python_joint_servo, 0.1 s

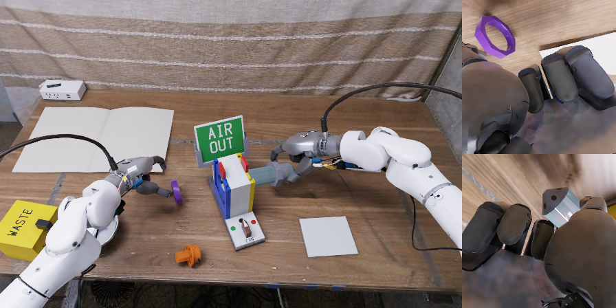R joints -17 -50 -44 -77 -28 29 26, 609 -164 90, -11 33 -94, -95 -31 0, 46, tips -17 -140 238, -16 -193 238, 4 -138 136, 28 -137 128, 36 -151 114. L joints 53 38 24 -113 41 28 -23, 575 165 88, 13 -35 -93, 95 33 0, 79, tips -66 125 223, -65 215 223, -24 140 124, -1 144 121, 16 150 113. Camera 27 -1 824, 66 -2 -75, -1 -100 1
right.servo_j([-0.305, -0.865, -0.772, -1.344, -0.494, 0.500, 0.457])
right.gripper.move(0.046)
right.move_thumb(-0.017, -0.140, 0.238)
right.move_index(-0.016, -0.193, 0.238)
right.move_middle(0.004, -0.138, 0.136)
right.move_ring(0.028, -0.137, 0.128)
right.move_little(0.036, -0.151, 0.114)
left.servo_j([0.925, 0.671, 0.416, -1.979, 0.708, 0.491, -0.406])
left.gripper.move(0.079)
left.move_thumb(-0.066, 0.125, 0.223)
left.move_index(-0.065, 0.215, 0.223)
left.move_middle(-0.024, 0.140, 0.124)
left.move_ring(-0.001, 0.144, 0.121)
left.move_little(0.016, 0.150, 0.113)

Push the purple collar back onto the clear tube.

right.servo_j([-0.312, -0.863, -0.769, -1.365, -0.493, 0.483, 0.464])
right.gripper.move(0.000)
right.move_thumb(-0.017, -0.139, 0.238)
left.gripper.move(0.082)
